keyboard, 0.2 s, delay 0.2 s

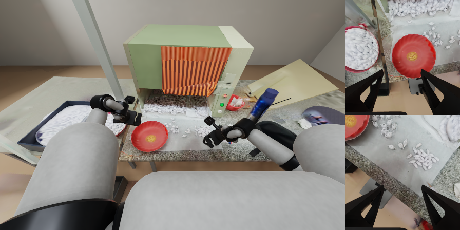R 217 577 371, -28 89 36, 79 0 62, 89. L -222 481 417, 7 90 42, 99 0 -17, 89. Base. Camera 698, 0 72 70, 100 0 0

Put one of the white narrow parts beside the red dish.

B 10 0 0.0
